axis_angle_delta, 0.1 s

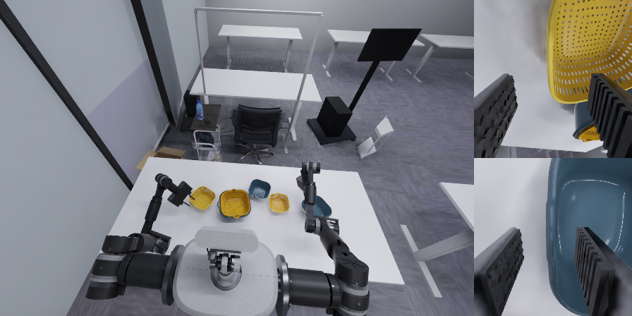R 614 -483 96, -13 -33 -94, -80 -53 29, 34. L 478 314 118, 1 -46 -89, 83 -49 26, 44. Camera -118 -30 1270, 66 5 -75, 9 -100 2

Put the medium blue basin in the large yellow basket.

right position: -0.2 -0.3 -0.8; rotation: -0.09 0.84 -0.53 0.2; gripper: 3.3
left position: 0.0 0.0 0.0; rotation: -0.52 -0.65 0.56 0.1; gripper: 4.4
